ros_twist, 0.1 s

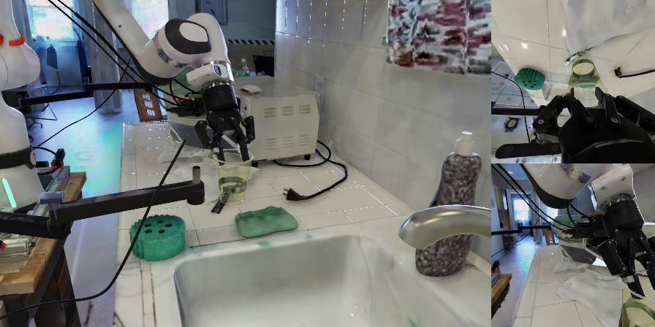R 530 -237 114, 12 -56 -82, 97 25 -3, 55. Camera 366 -1060 429, 21 91 -36, 97 -22 0

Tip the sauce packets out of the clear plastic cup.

twist: {linear: {x: 0.000, y: 0.000, z: 0.000}, angular: {x: 0.00, y: 0.00, z: 0.00}}
gripper: {position: 0.055}
